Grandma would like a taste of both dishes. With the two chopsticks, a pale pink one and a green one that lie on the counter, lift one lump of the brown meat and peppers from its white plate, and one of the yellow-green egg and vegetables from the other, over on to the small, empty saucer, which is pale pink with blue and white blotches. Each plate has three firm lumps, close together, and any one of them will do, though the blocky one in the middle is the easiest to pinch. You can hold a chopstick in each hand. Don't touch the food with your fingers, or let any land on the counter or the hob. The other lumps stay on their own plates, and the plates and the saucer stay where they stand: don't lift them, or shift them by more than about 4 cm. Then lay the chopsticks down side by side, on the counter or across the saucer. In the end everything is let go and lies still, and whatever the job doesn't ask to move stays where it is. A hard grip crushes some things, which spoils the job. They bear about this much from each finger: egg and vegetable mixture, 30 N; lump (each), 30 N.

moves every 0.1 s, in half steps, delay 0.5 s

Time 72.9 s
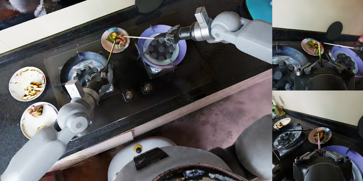C574 R517703364419556517534522591005e638624297 L470700334528550582592463491004e389658204

R456520372512470506496e498532495 L467530454512534515500
R454518371513470509496 L467530454513536514500
R452516370513470509496 L465528455513536514500
R455518373512472508496 L467532451512536515500
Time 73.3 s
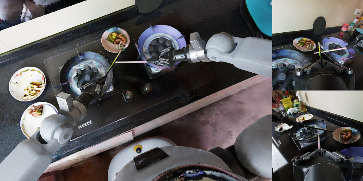C574 R509707340414551504514517598005e640625294 L468702325545545577589473464004e385648193

R456516376512472508496 L473534448513536514500
R467524402508476506496e480548508 L488544435511534510500
R477528423506480505496e483550503 L498554425507532508500
R492540458505488503496 L513558417502528505500e507514486
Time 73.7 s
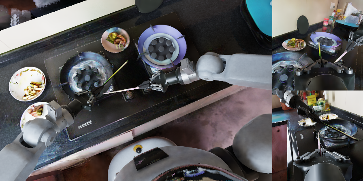C574 R500711311412546487490509599005e638631295 L466705315562541567576486437004e383641187

R504548479504492500496 L519558420498522504500e508518484
R510554498504494500496 L523548429499518502500
R509552505 L519544436500514500500
R507546513 L516536447500506500500
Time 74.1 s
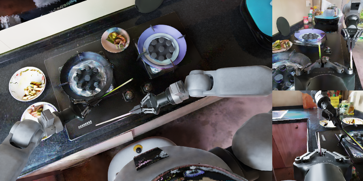C574 R491716283415543470468502595005e634639298 L465712299578540548553499415004e383639186

R505538516 L515530454
R503534520 L508528466
R503534520 L506530476
R504534518e497520492 L498534490
